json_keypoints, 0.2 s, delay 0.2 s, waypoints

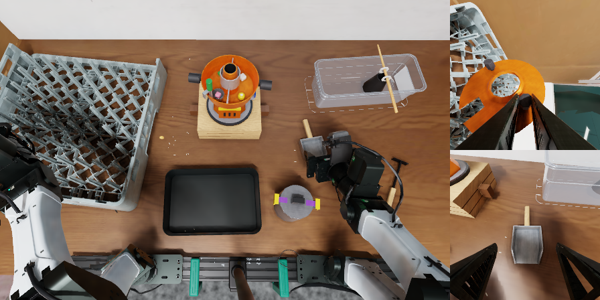R 313 -236 69, 77 16 -62, 20 -98 0, 89. L 288 560 260, 53 81 -27, 26 14 95, 17. Camera 64 35 789, 33 1 -94, 1 -100 0
{"right": {"points": [220.4, -254.8, 143.1, 301.8, -182.4, 68.8, 323.7, -289.3, 68.8]}, "left": {"points": [225.0, 463.6, 291.8, 293.0, 563.2, 277.6, 283.2, 557.8, 242.0]}}

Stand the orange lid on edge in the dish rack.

{"right": {"points": [221.0, -253.9, 144.2, 302.3, -182.0, 69.2, 323.5, -289.9, 69.3]}, "left": {"points": [218.9, 504.8, 268.1, 280.2, 605.6, 243.9, 277.1, 600.9, 224.7]}}
